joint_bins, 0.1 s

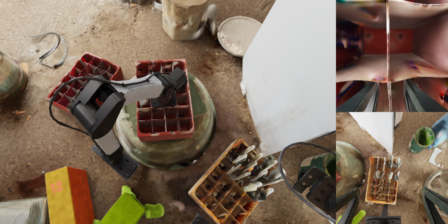R joints -14 76 99 -84 -6 -12, 272 -300 552, 50 -2 -87, -1 -100 2, 98. L joints -8 97 57 -41 -9 -50, 314 235 266, 16 13 -98, 68 -74 1, 40. Camera 37 -4 1055, 30 23 -93, 61 -79 0

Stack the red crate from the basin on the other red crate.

128 128 128 128 128 128 255 128 128 128 128 128 128 103
